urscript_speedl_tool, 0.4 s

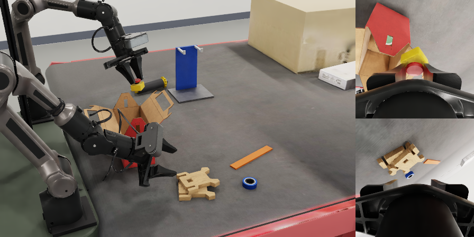R -20 593 887, 78 53 33, 1 -54 84, 59. L -135 494 1209, 40 86 -32, 70 -6 71, 27. Camera 692, 0 47 88, 100 0 0

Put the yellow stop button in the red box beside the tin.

speedl(in_tool([0.000, 0.000, 0.000, 0.00, 0.00, 0.00]), a=5) # right
rq_move(77) # right
speedl(in_tool([-0.152, -0.147, 0.109, 0.50, 0.00, 0.70]), a=5) # left
rq_move(210) # left
